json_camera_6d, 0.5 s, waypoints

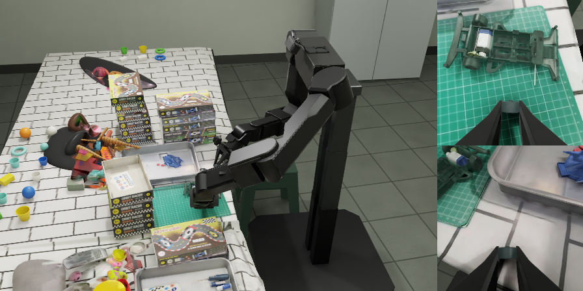R -5 85 2018, -61 79 7, -52 -47 71, 19. L -53 213 1820, -2 31 95, 100 -4 3, 20. Camera 1222, 0 -83 -56
{"right": {"position": [-0.005, 0.085, 2.018], "rotation": [-0.596, -0.399, -0.698, -0.523, -0.467, 0.713], "gripper": 0.019}, "left": {"position": [-0.053, 0.213, 1.820], "rotation": [-0.047, -0.950, 0.310, 0.999, -0.038, 0.033], "gripper": 0.020}}

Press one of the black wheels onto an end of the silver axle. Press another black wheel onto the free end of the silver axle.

{"right": {"position": [-0.004, 0.092, 1.975], "rotation": [-0.435, -0.318, -0.842, -0.770, -0.354, 0.531], "gripper": 0.012}, "left": {"position": [-0.042, 0.199, 1.814], "rotation": [-0.005, -0.952, 0.305, 1.000, -0.002, 0.010], "gripper": 0.008}}
